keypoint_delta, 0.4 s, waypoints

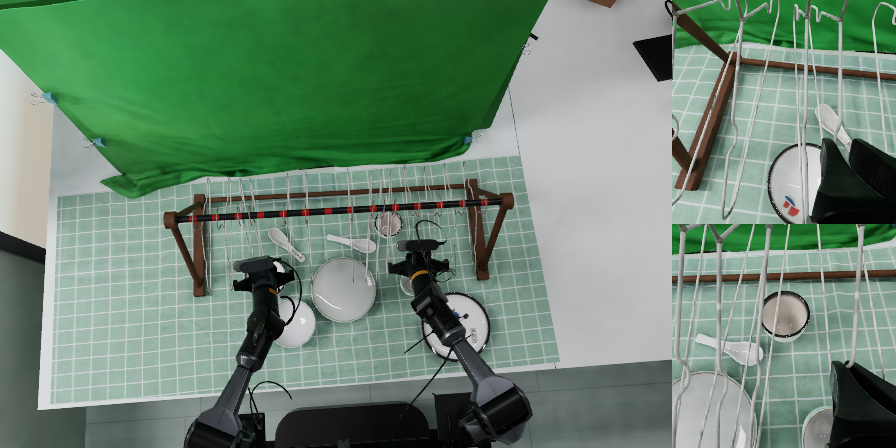R 195 1360 269, -4 77 64, 100 0 6, 2. L -181 1346 239, -14 69 71, 98 1 18, 16. Camera 1524, 0 97 24, 100 0 0

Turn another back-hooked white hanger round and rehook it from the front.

R499502496490501498514501500 L498511511494500499503501500
